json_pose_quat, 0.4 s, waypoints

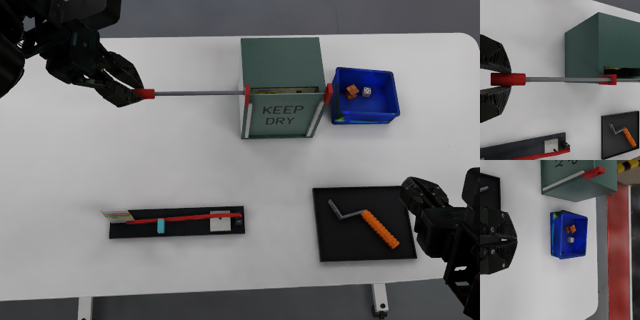R 419 -317 154, 76 2 -65, 2 -100 0, 0. L 579 159 185, 1 -52 -85, -100 -2 0, 17. Camera 174 11 858, 38 -4 -92, -2 -100 4
{"right": {"position": [0.419, -0.317, 0.154], "rotation": [0.006, -0.907, -0.008, -0.421], "gripper": 0.000}, "left": {"position": [0.579, 0.159, 0.185], "rotation": [0.191, 0.686, -0.675, 0.192], "gripper": 0.017}}

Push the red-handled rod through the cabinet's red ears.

{"right": {"rotation": [0.006, -0.907, -0.009, -0.421]}, "left": {"position": [0.581, 0.055, 0.186], "rotation": [0.186, 0.690, -0.673, 0.190], "gripper": 0.000}}
